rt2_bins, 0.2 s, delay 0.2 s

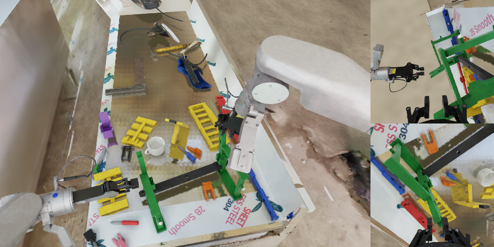R 520 -107 210, 31 9 -94, 31 93 19, 17. L 428 159 160, 17 -98 -7, 31 13 -94, 23. Camera 121 71 694, 68 -10 -73, -15 -99 0

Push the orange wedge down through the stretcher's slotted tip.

0 136 135 130 146 140 76 192 129 121 144 161 92 102 170
